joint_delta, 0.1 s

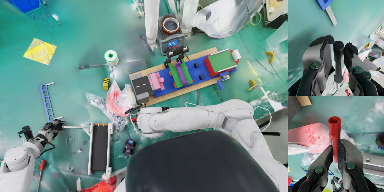R joints -37 -68 12 -110 128 0 -87, 297 25 100, 19 16 -97, -97 15 -16, 6. L joints 97 -29 -75 -82 -52 10 -31, 383 413 48, 59 -43 -68, 67 -20 71, 14. Camera 193 25 1044, 21 -5 -98, -25 -97 0

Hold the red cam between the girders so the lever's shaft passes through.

R529462480539519479509494 L500500500500500500500486
